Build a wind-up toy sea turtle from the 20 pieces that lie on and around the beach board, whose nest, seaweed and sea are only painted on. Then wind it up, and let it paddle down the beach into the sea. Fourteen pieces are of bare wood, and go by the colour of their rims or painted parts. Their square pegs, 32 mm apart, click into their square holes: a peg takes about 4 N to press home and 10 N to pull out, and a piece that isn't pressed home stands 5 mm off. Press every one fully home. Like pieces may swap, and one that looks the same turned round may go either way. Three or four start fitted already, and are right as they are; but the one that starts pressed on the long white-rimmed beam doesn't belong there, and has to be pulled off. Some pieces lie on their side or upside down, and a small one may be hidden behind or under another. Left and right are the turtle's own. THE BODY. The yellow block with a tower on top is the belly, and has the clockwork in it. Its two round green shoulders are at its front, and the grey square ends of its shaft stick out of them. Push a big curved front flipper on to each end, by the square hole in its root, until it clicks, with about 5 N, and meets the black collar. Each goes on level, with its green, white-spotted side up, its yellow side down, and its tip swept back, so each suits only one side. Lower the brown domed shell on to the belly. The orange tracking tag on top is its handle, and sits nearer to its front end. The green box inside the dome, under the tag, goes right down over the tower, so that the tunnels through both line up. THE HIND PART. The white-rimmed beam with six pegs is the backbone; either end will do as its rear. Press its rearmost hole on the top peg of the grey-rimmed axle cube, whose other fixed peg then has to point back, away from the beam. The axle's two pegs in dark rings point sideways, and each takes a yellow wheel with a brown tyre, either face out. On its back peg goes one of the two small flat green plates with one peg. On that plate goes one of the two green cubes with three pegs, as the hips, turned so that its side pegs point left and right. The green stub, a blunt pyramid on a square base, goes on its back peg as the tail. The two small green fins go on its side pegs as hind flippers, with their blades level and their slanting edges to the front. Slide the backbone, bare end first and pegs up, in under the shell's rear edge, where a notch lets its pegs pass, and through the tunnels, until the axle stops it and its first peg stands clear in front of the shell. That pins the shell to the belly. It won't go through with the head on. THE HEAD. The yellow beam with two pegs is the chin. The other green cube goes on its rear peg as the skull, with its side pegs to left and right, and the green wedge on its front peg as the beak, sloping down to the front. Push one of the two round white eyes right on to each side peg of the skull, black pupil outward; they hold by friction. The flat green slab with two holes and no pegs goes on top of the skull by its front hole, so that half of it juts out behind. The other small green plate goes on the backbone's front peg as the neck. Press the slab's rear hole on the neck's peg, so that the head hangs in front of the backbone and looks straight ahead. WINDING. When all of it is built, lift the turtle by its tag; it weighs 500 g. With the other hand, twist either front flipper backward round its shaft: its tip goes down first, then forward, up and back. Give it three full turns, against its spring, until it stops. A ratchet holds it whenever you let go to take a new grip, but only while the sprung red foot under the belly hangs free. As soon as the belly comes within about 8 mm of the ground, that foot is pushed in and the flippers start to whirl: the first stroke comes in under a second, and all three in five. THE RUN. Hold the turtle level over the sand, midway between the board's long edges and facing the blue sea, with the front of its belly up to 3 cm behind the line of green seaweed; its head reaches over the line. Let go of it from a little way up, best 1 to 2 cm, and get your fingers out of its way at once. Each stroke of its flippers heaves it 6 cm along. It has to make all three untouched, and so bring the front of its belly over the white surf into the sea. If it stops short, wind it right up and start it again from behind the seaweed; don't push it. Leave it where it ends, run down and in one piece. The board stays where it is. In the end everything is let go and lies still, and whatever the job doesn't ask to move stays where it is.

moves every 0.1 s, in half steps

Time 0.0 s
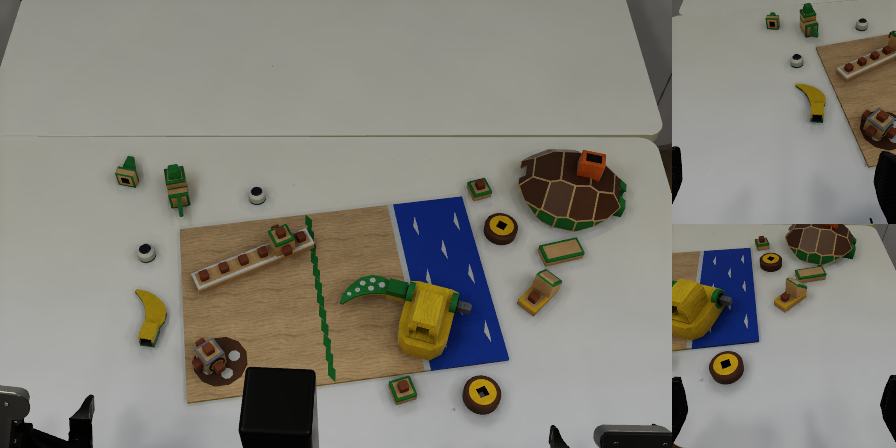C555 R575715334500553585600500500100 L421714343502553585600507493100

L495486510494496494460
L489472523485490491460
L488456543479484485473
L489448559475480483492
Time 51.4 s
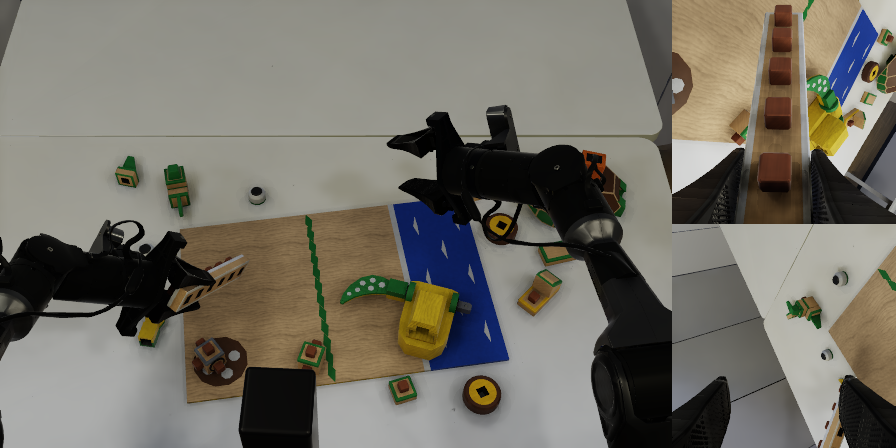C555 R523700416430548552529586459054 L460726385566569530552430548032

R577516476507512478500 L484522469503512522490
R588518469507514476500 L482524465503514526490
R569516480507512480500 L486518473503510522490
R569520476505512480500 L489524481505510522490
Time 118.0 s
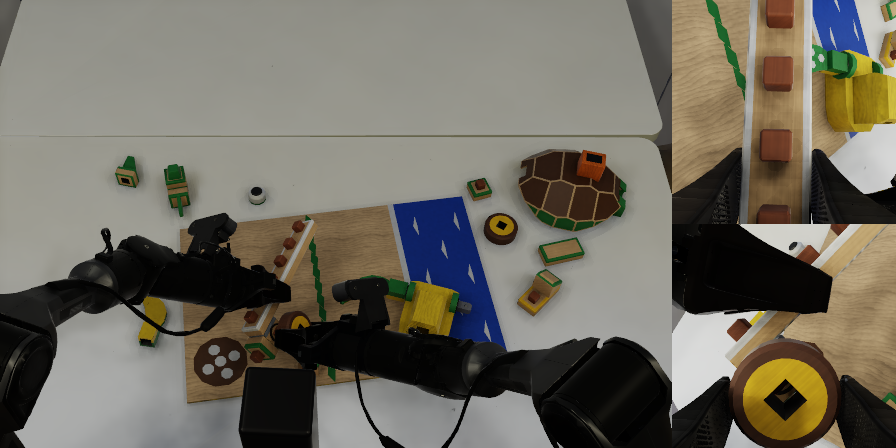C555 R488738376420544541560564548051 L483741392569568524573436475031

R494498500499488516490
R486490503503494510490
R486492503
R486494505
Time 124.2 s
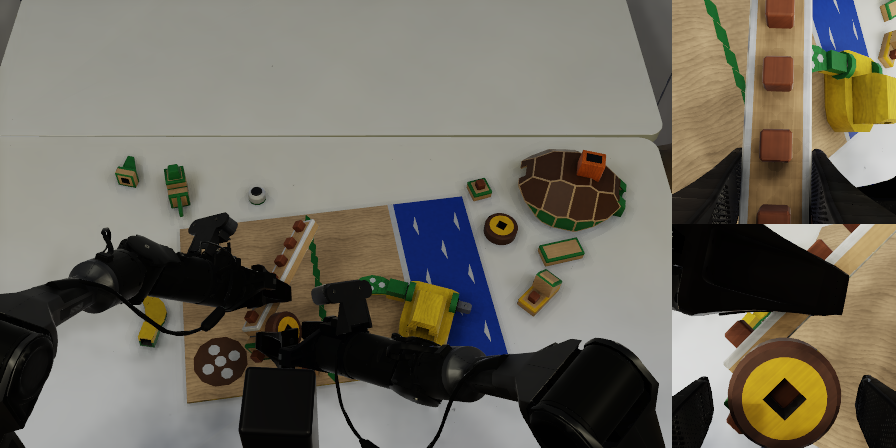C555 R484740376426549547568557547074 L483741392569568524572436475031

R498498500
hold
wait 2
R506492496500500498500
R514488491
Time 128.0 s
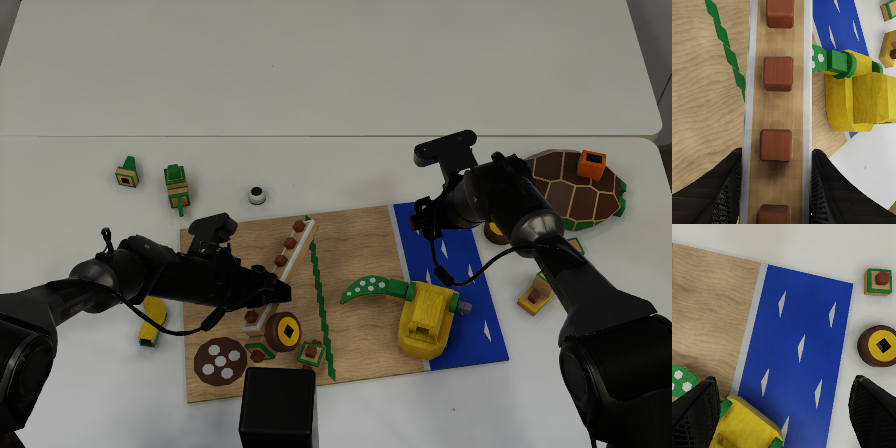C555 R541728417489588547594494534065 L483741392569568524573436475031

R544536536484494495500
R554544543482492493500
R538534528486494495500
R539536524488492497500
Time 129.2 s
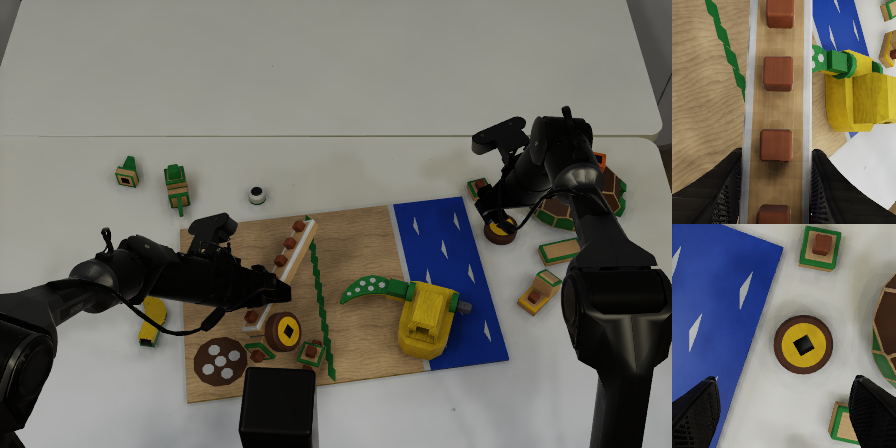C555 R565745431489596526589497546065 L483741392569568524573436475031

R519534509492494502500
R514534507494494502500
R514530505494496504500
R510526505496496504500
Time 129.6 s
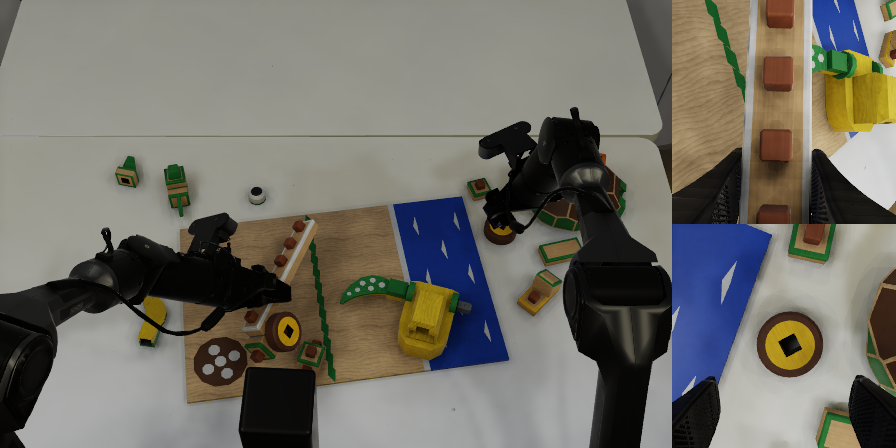C555 R568750433488597523587499548065 L483741392569568524573436475031

R506516504
R500516504
R496516506
R496520506
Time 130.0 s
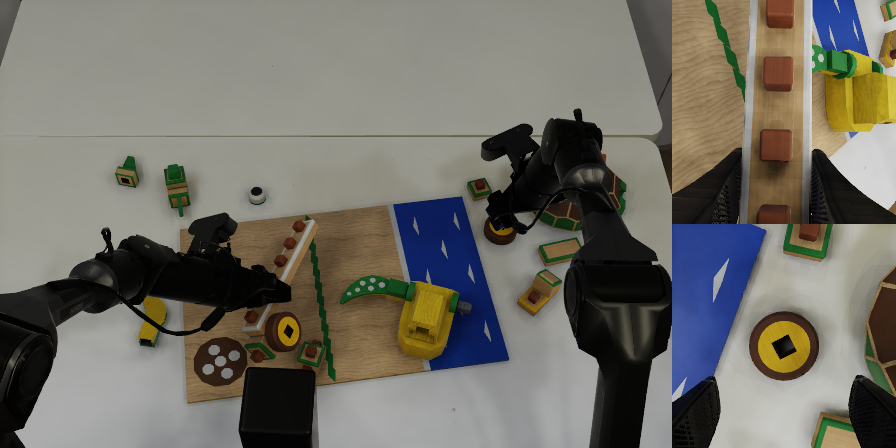C555 R569752433488597522587500549065 L483741392569568524573436475031

R496518506502500502500
R496512506
R496508504
R496506502
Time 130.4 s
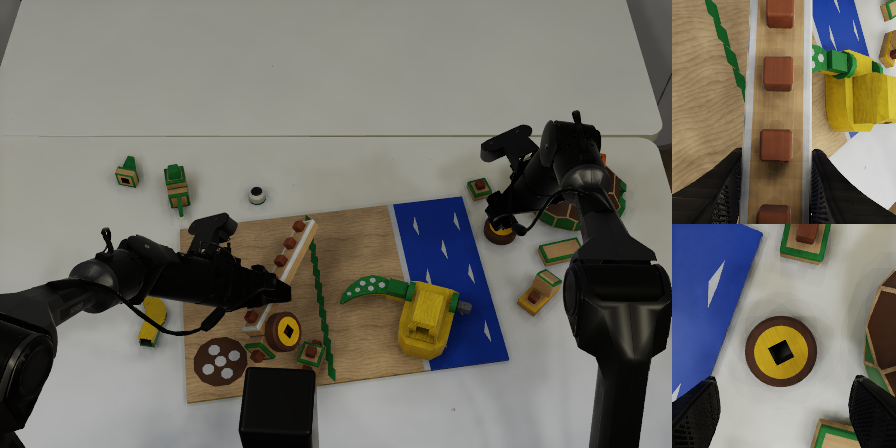C555 R569753434488597523587499549065 L483741392569568524573436475031

R496506500
R496504498
R498502496498500500500
R496502496
R496502496
R496502496
R496502496
R496502496
R496502496
R496502496
R496502496
R496502496
hold
R492528502498496502500
R488548507498494502500
R486560509498494502500
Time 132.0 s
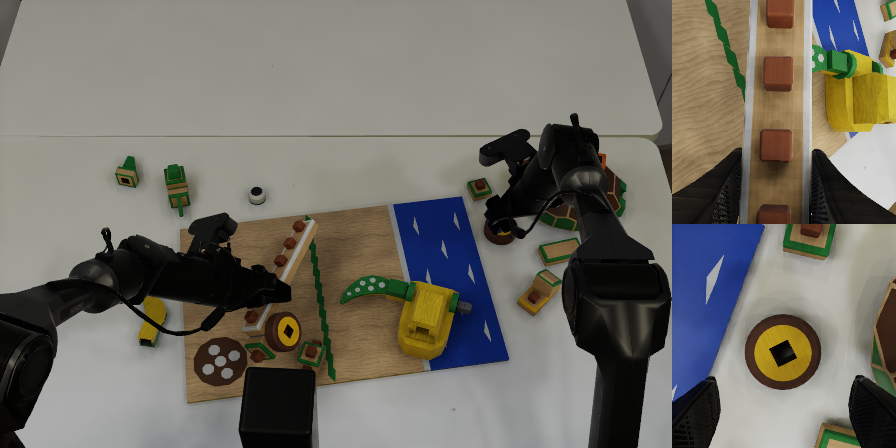C555 R569757434487597521587500550065 L483741392569568524573436475031

R487552511
R487542513502496502500
R489534515
R489530517
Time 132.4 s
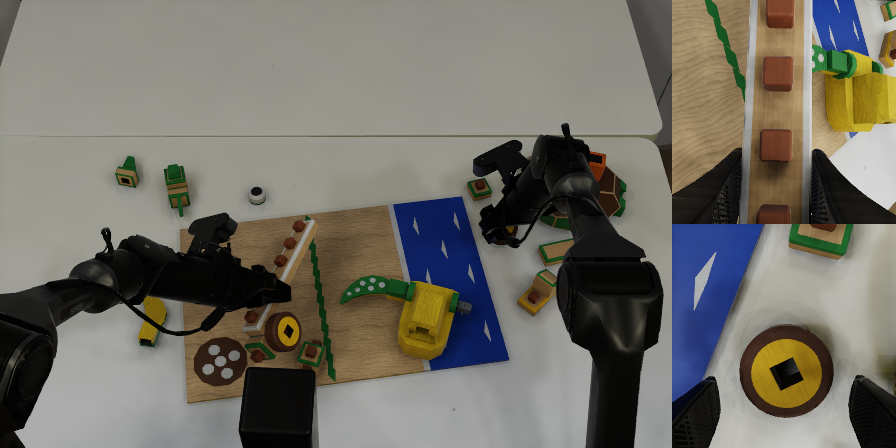C555 R568764435487597520586501551065 L483741392569568524573436475031

R491526517504498502500
R491516515
R493512514506500502500
R493514514
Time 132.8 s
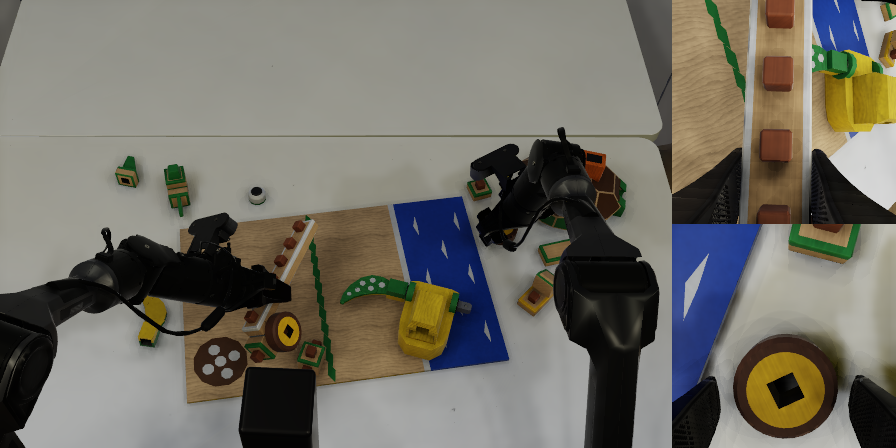C555 R567766436487597521586500552065 L483741392569568524573436475031

R493516512
R493514510
R492508508
R496502506
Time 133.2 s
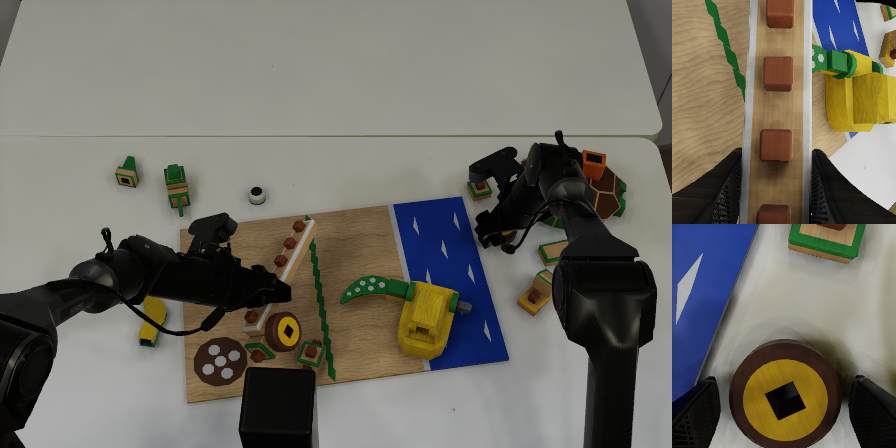C555 R567768436487597521586500552065 L483741392569568524573436475031

R498498502502500500500
R498498502502500500460
R498500502502500500460
R498500502502500500460
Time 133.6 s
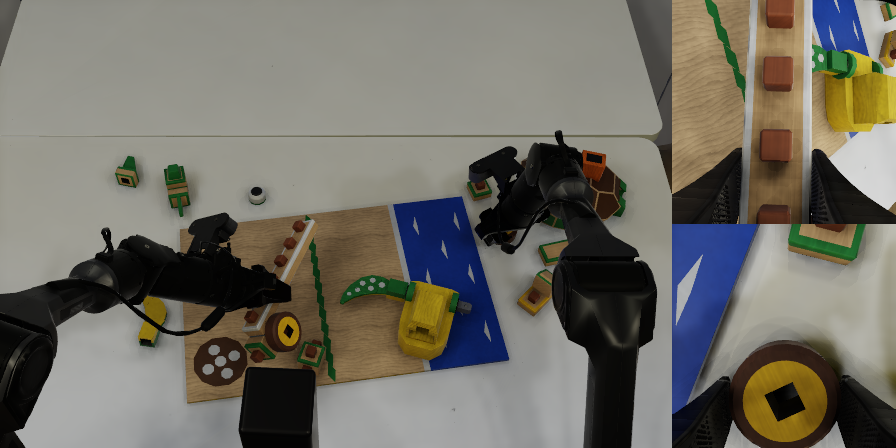C555 R567768437487597521586500552051 L483741392569568524573436475031

R498500502502500500460
R498500502502500500460
hold
hold
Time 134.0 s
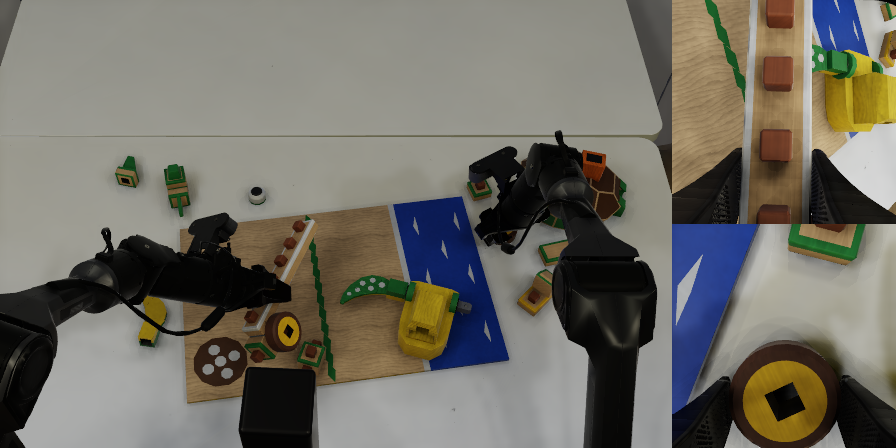C555 R567768437487597521586500552051 L483741392569568524573436475031

hold
hold
hold
hold
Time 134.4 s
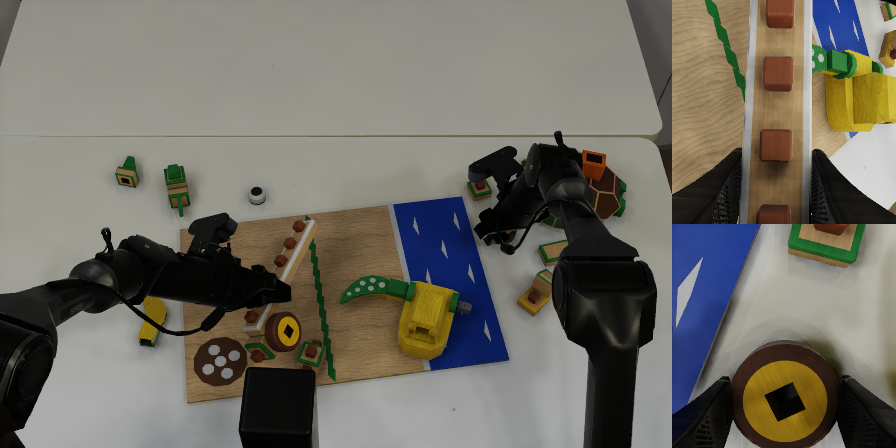C555 R567768437487597522586500552051 L483741392569568524573436475031

hold
R500486500 L504496496492496494490
R502472500 L508492494483492491490
R498450498500498498490 L511488489471486488490
R494432494 L515484487461480484490
R479424481502488492490 L517484487459480484490
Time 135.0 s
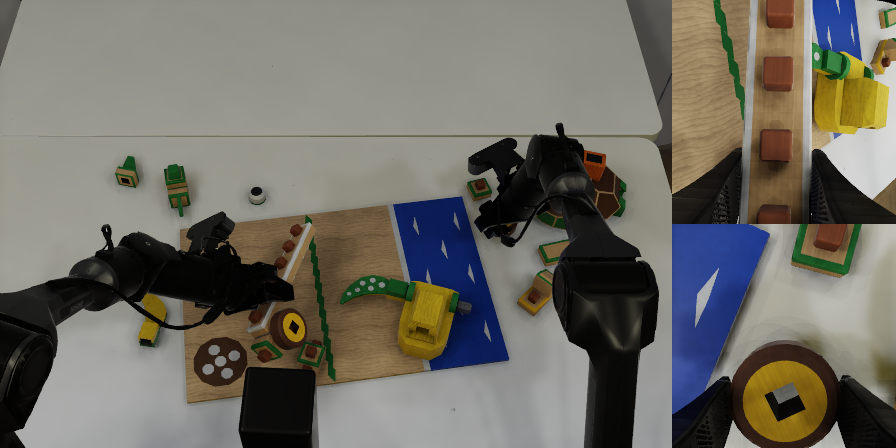C555 R566762437487597522585499553051 L485740391571568521570429491031

R466424468501478488490 L515486487461480486490
R468444470501478488490 L511490489469486490490
R466450464501476488490 L511490489471486490490
R464450458501474486490 L511490489471486490490
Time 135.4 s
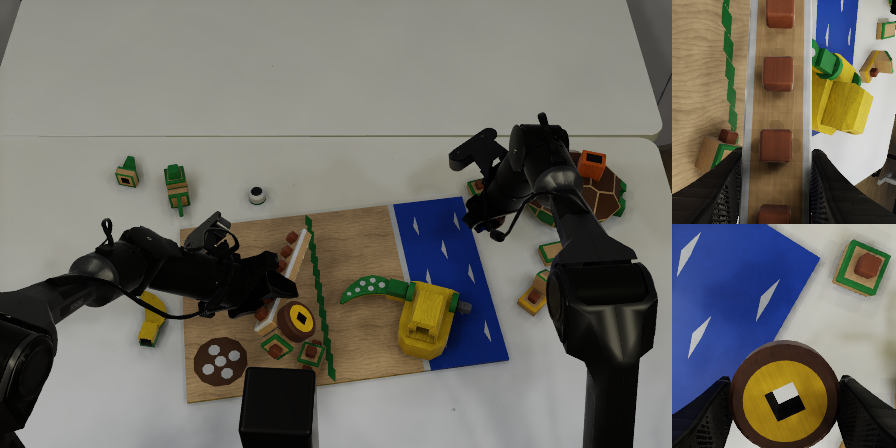C555 R559752432490597524578493563051 L486738389572567517566426511031

R463448456503472484490 L511490489469486490490
R463442454505470484490 L509490489469486492490
R461442450505468482490 L509488489467486492490
R465446452505472484490 L509490489469486492490
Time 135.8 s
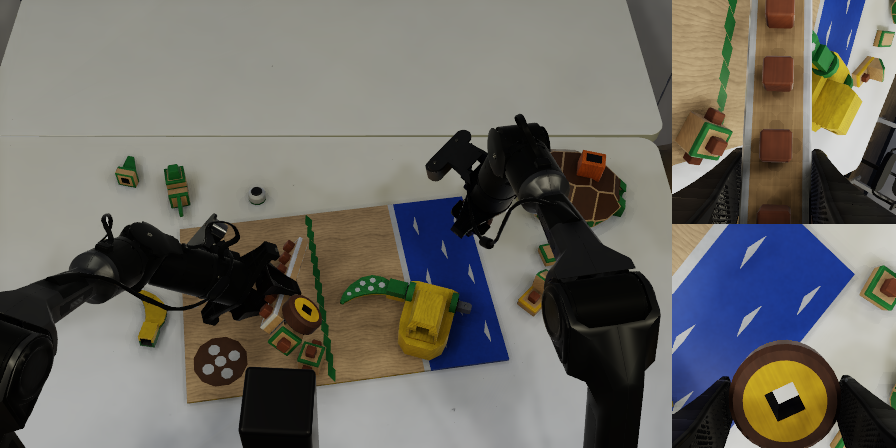C555 R552742425494596526565484574051 L487736388574566513561426529031

R469448448505472484490 L509490487467486492490
R469448444507470482490 L509490487467486492490
R475452447505472484490 L509490489470486494490
R477450447507472484490 L507490490468486494490
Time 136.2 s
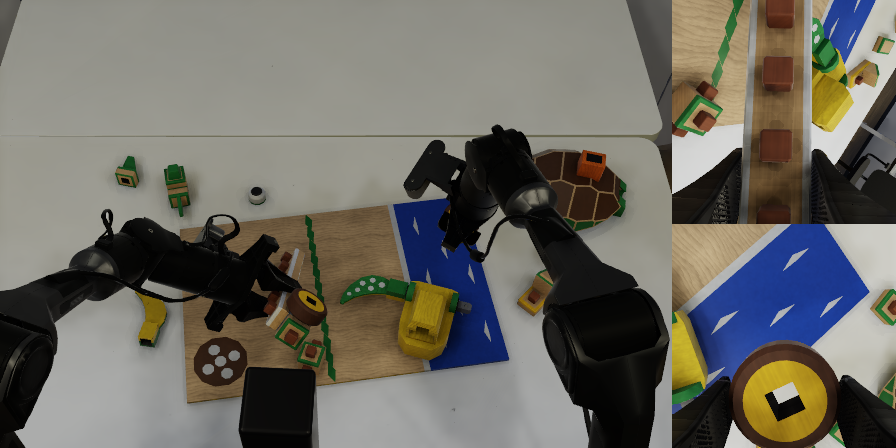C555 R546734417497595530551475583051 L488735387575566510555430546031

R477450441507470482490 L507490488466486494490
R481456445507472484490 L507492488470488496490
R483456443507472482490 L507492488468486496490
R484456437509470481490 L507492488466484496490
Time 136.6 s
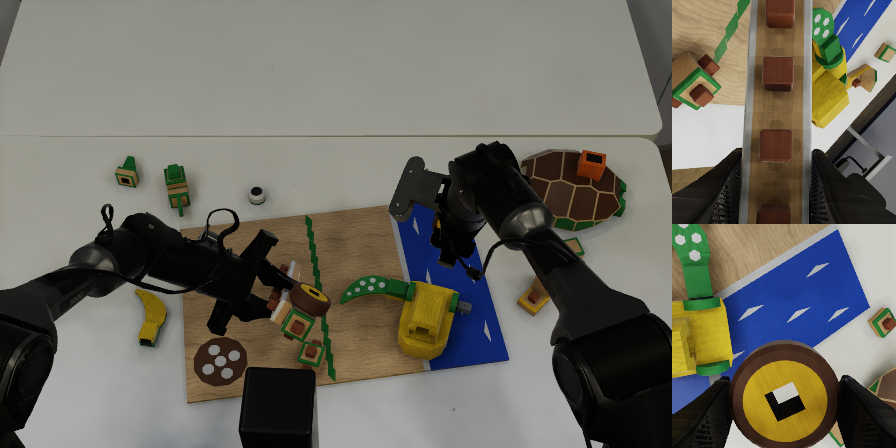C555 R541726408499594535534467588051 L488733385576565506549438561031

R489462445507474484490 L505492488468486496490
R491462442509472483490 L505492488466486496490
R492460436509470481490 L505490488464486496490
R497466446509476483490 L505492488470488498490
